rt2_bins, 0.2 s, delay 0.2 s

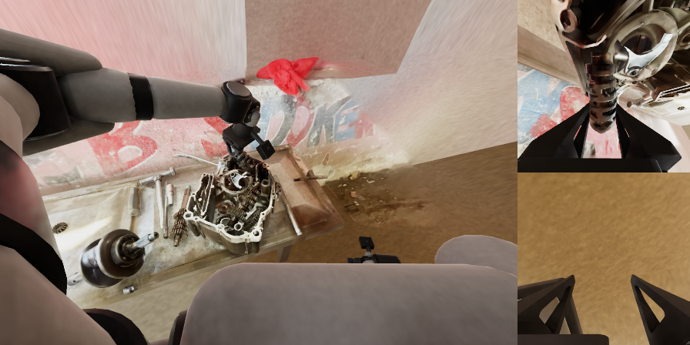R 290 -358 -269, 24 -20 -95, -14 -98 17, 89. L 527 135 144, 20 31 -93, -82 57 2, 39. Base. Camera 65 60 516, 69 0 -72, 0 -100 0

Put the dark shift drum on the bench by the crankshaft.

0 128 128 128 128 128 128 3 111 167 133 120 128 150 255 128 128 128
